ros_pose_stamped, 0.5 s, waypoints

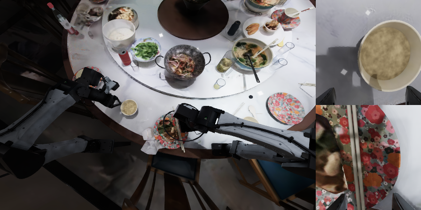R 119 -127 106, 0 11 -99, 17 -98 -10, 39. L 250 265 131, 11 -35 -93, -48 -84 26, 60. Camera 42 1 718, 31 3 -95, 2 -100 -3
right_pose: {position: {x: 0.1186, y: -0.1266, z: 0.1064}, orientation: {x: -0.995, y: -0.085, z: -0.003, w: 0.053}}
right_gripper: {position: 0.0394}
left_pose: {position: {x: 0.2504, y: 0.2652, z: 0.1311}, orientation: {x: 0.954, y: -0.237, z: 0.097, w: 0.159}}
left_gripper: {position: 0.0604}

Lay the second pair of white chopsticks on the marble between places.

right_pose: {position: {x: 0.1153, y: -0.1173, z: 0.0975}, orientation: {x: -0.993, y: -0.098, z: 0.011, w: 0.059}}
right_gripper: {position: 0.0406}
left_pose: {position: {x: 0.2498, y: 0.2653, z: 0.1224}, orientation: {x: 0.956, y: -0.235, z: 0.101, w: 0.144}}
left_gripper: {position: 0.0614}
